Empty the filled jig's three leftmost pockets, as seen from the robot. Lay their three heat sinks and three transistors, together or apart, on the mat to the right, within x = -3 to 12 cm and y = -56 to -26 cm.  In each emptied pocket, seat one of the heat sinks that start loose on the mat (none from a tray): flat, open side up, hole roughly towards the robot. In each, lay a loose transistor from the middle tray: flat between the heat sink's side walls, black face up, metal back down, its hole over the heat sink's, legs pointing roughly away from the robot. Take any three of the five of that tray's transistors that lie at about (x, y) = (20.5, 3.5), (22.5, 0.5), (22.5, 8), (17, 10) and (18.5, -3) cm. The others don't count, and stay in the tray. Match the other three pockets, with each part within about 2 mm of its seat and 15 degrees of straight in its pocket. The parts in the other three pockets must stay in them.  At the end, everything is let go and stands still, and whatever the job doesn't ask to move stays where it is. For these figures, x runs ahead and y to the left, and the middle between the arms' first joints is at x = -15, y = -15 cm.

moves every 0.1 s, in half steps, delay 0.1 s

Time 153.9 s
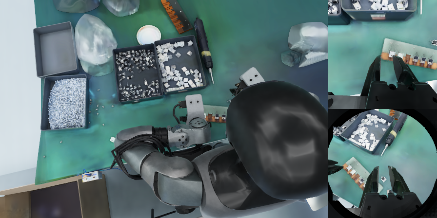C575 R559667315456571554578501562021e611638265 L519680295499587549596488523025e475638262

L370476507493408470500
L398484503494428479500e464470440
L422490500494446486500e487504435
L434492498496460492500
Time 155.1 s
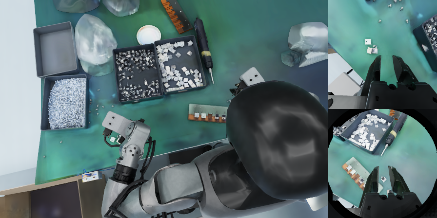C575 R559667315456571554578501562021e611638265 L463681278461590520540497591025e472638224

L436522463497494522500
L462516480498498514500
L481508488498498508500
L492504491e506506495
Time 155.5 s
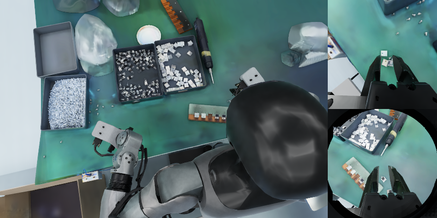C575 R559667315456571554578501562021e611638265 L456684274453586519539501592025e473636220

L496504492
L494502492
L494502492
L496502492
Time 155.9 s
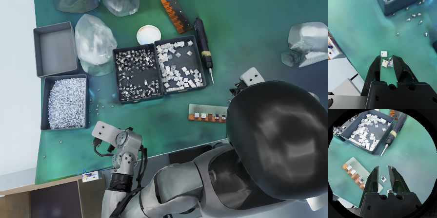C575 R559667315456571554578501562021e611638265 L456684274453586519539500592025e473636220

L497500497
hold
hold
hold
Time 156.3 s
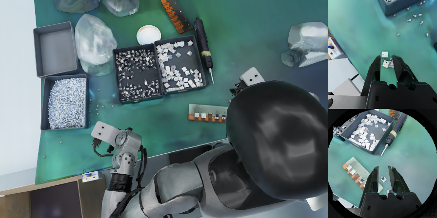C575 R559667315456571554578501562021e611638265 L455684274452586519539501592025e473636219

L492510498
L482518496500502500500
L486522498
L492520498
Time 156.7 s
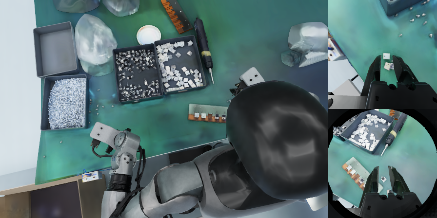C575 R559667315456571554578501562021e611638265 L453686273452586519539502592025e474637219

L500516500e515518499
L503514499e518520497
L499506502
hold
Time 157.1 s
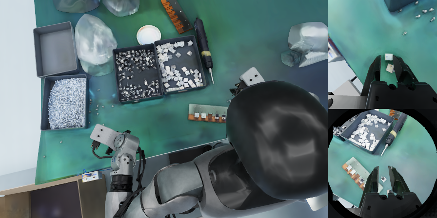C575 R559667315456571554578501562021e611638265 L453689272452586518539502592025e475638219

hold
hold
L503502503
hold
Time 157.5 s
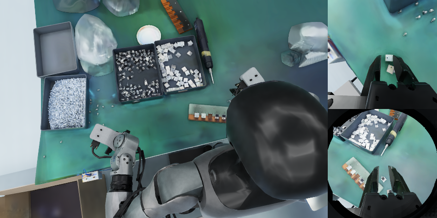C575 R559667315456571554578501562021e611638265 L453689273452586518539502592025e476638219

hold
hold
hold
R491492495506492506506 L503502499501500498483
R484484491514484515506 L503502499501500498483
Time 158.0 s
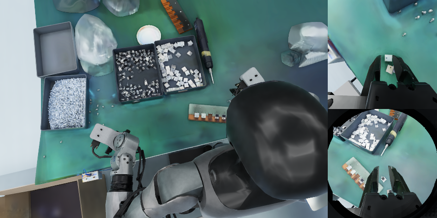C575 R558667315453570554577502564024e613636262 L453689273453586519539501592016e476639219

R469466486526470529500 L501500498500500500491
R455452482537460541500 L500500500500500500493
R445438480547450549500 L500498500500500500493
R442434477551446552500 L500496500500500500493e511510499
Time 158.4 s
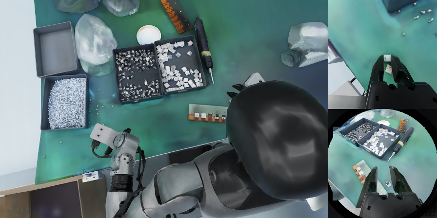C575 R553661312430549552562506578026e614635255 L453689273453586519539501592015e476639219

R438432472554442555500 L500492500e511512497
R436434463553440559500 L500488500
R435442460549442556500 L496482499
R437448459547446551500 L497478501
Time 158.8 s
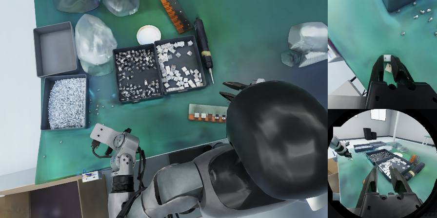C575 R541648308405504532532494595026e610640253 L453687273453586519539501592015e477639218

R443468467534458538500 L517470514514514490490
R447484475524468529500 L534462525528528477490
R468498483510482514500 L559456540546542462490e511474459
R485502489503492505500 L573454553558550456490e516482463
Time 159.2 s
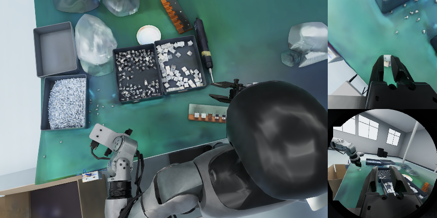C575 R532643304402481511515481597026e602647258 L458683275467588535550484585015e477636214

R495502490 L585452556564552451490
R496500492 L590452552564554451490
R496500492 L594452547561552446490
R496500492 L597452544560550444490
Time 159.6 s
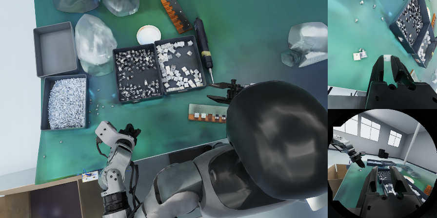C575 R532644304402482510514481597026e601648259 L475675286511569572559438551015e479636211

R497498495 L602452541554550442490e505538531
R499498497 L610452537551550439490e506550546
L616450533544554434490
L619448529538556432490
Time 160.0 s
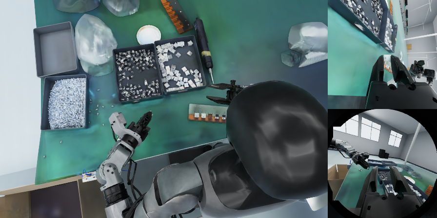C575 R532644303402481510513481597026e601648259 L494666295553530580540409507015e480642219

L621442530528560431490
L619438529520560431490
L608438524510560436490e516534614
L598442521504558440490e524524615
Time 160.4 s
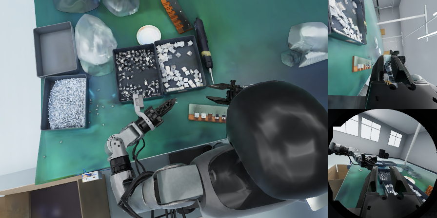C575 R532644303402481510513481597026e601648259 L515653303582488557498402482015e479648236

L576456512499548456490
L557470506497538470490
L532484500497522484490
L515492499498512493490
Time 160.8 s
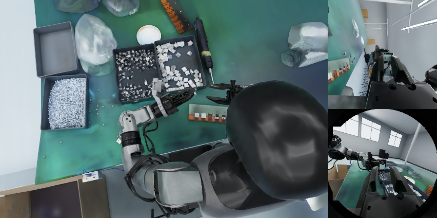C575 R532644303402481510513481597026e601648259 L526647305588470537473405485015e482650249

L505496497
L502494501
L502492501
L502492501
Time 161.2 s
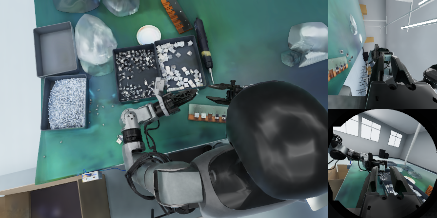C575 R532644303402481510513481597026e601648259 L526647305588470535473405487015e483650251

L502494501
L500494500
hold
hold
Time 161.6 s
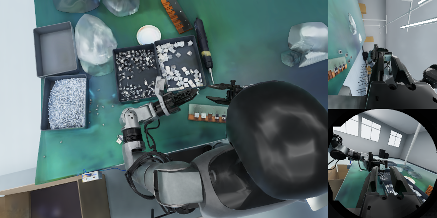C575 R532644303402481510513482597026e600648259 L527646305588469535472405486015e483650251

hold
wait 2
R489504501
R480510502
R474514502
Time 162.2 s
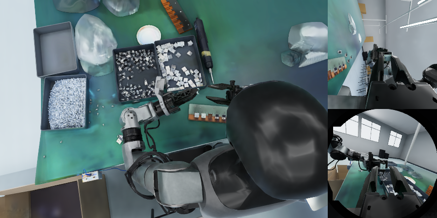C575 R530644303402481510513482598026e599648259 L527646305588469535472405486015e482650251

R473514504
R478510503
R480508504
R484504503
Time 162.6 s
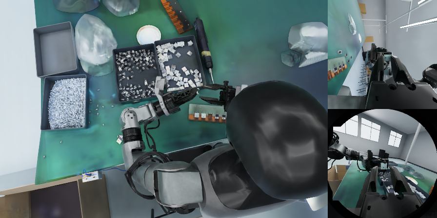C575 R527646304402481510513482598026e596650260 L527646305588469535472405486015e482650251

R487502502
R493500502
R496500501
hold
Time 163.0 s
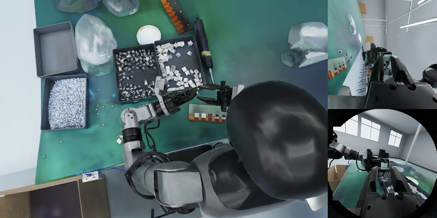C575 R525647304402481510513482598026e595650261 L527646305588469535472405486015e482650251

R497498501
R497496501
hold
hold
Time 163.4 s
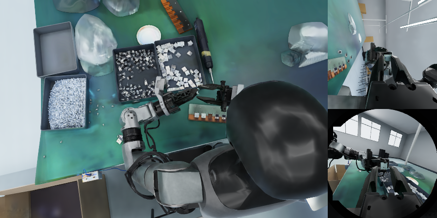C575 R525647304402481510513482597026e595650261 L527646305588469535472405486015e482650251

hold
R498498499502500501482
R498500499502500501482
R500500500500500500491
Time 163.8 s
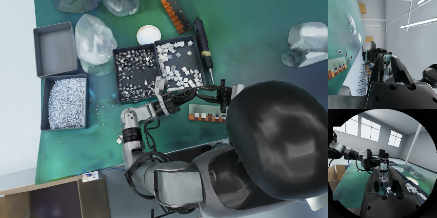C575 R525647304402481510513482597014e595650261 L527646305588469535472405486015e482650251

R500500500500500500494
R500500500500500500494
R500500500500500500494
hold
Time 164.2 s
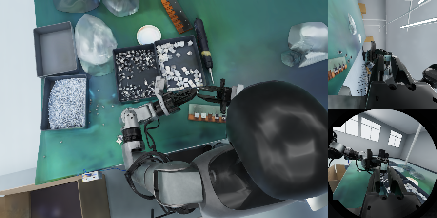C575 R525647304402481510513482597014e595650261 L527646305588469535472405486015e482650251

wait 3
L502500501500500500514
L502500501500500500508
hold
hold
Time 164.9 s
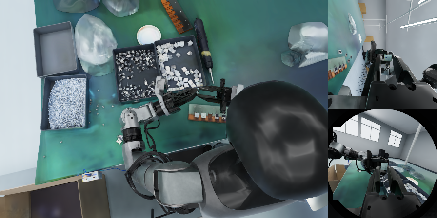C575 R525647304402481510513482597014e595650261 L527646305589469535472405487023e482650251

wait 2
L494502498
L489504496
R504502499 L480510491
R511502499 L472514489
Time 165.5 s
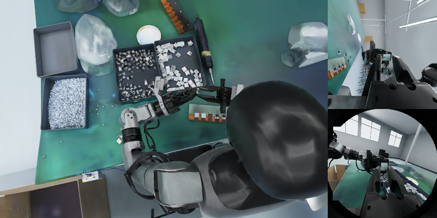C575 R525647304402481510513482597014e596650260 L525646305588468534471405485023e481649251

R530506497487514500490 L460530502494492525500
R547508498471530499490 L451544516491486549500
R551508499452546491490 L437554532492480577500
R544508499442552479490 L432556541494478591500
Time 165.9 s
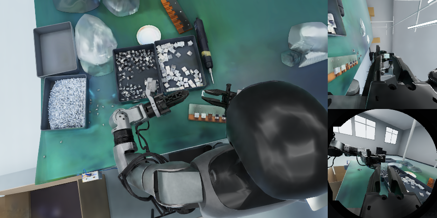C575 R532650303404487527527496596014e600647253 L517653306591494540498401489023e477646250

R535512496438550470490 L427558546498476600500
R527516496439544466490 L422560548499476601500
R521520494446538466490 L418560545497476602500
R520526490446534464490 L416562545495476601500
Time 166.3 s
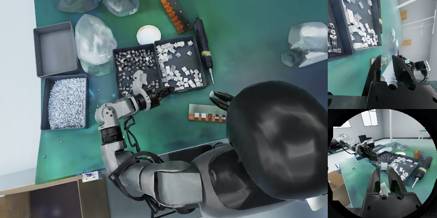C575 R538652303419523554558521579014e606643246 L503666315568553551564423495023e472641252

R517530486453528468490 L419560537491474600500
R514530483459522470490 L417560537488470603500
R512532481462520473490 L425558533486468596500
R508526475459520476490 L434556529486468590500
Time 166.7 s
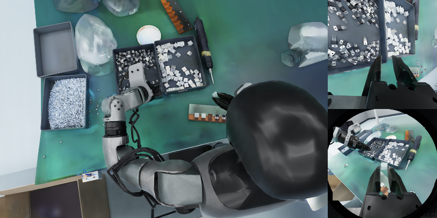C575 R541657304433546558573523565014e606643253 L492675320524581553594466509023e474641255

R504526474456524480490 L445558520489474568500e539526529
R507530473457522476490 L456558513492478552500e538526520
R513548473451530470490 L465538506495486530500
R517558474448538465490 L472516502498492518500
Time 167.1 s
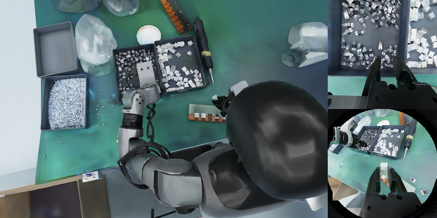C575 R541660301450567556585525546014e603645265 L486684323492587549598497521023e479644260

R514556475453538468490 L483502501499496508500
R514554475460534473490e500468573 L487498502501496504500
R515550480469532480490 L489498503
R511548478473534485490 L489498503
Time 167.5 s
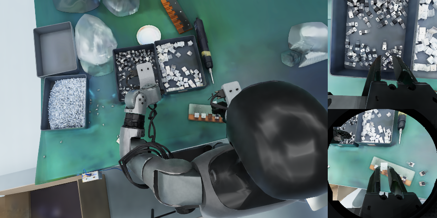C575 R543667299473584548596517523014e597643277 L485684323490587548598499522023e479644260

R505546478480534490490e482450576 L491498503
R511546487487534489490 L493498502
R514550483490532493490e459470550 L495498503
R512546489495530494490
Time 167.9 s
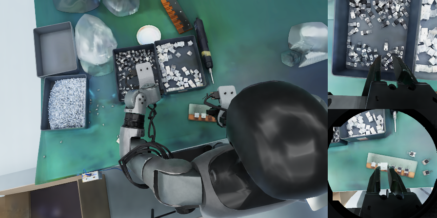C575 R543674295485589543599514505014e593634290 L485684323489587548597500523023e479644260

R508540496501524496490
R509538499503522499490
R507524504504514499490
R501508509506508502490
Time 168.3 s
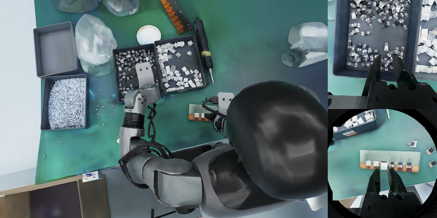C575 R544680294491590543599512494014e588633293 L484684323488587548597500523023e479644260

R499500508
R498498508
R498498508
R498498508
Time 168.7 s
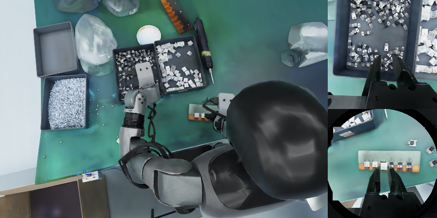C575 R544680294492589544599513493014e588634293 L484684323488587548597500523023e479644260

R498498506
R499498504
hold
hold
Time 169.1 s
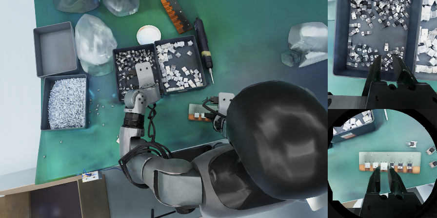C575 R544680295491589545599513493014e588634293 L484684323488587548597500523023e479644260

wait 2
R499504497
R499508497
R497518497
R497526497500502500490
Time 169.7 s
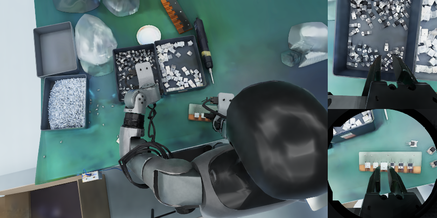C575 R543681295491589545599513492014e587635292 L484684323488587548597500523023e479644260

R499526497
R500522500
R500516500
R499512497
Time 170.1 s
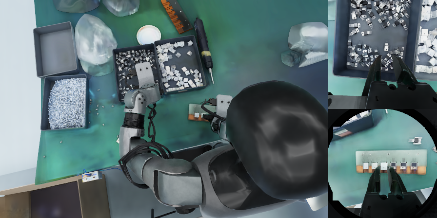C575 R543685295492589546599514491014e587636291 L484684323488587548597500523023e479644260

R501508498
R501504498
R501504496
R503504497
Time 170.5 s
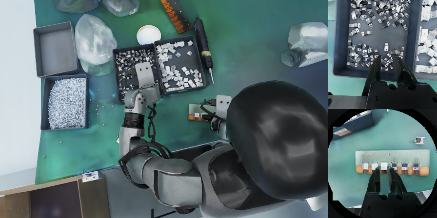C575 R543686295491588546599514491014e587637291 L484684323488587548597500523023e479644260

R503504497
hold
hold
hold
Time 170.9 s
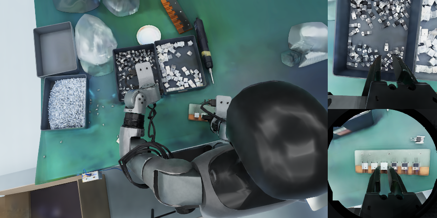C575 R543686294492589546599514492014e587637291 L484684323488587548597500523023e479644260

hold
hold
R500500500500500500514
hold
hold
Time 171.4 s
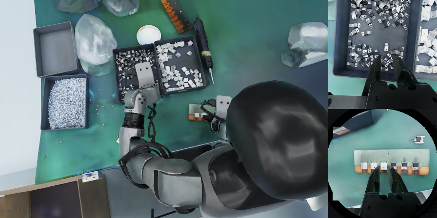C575 R543686294492589546599513491025e587637291 L484684323488587548597500523023e479644260

R500500500501500498491
R500500500501500498490
R500500500500500500494
hold
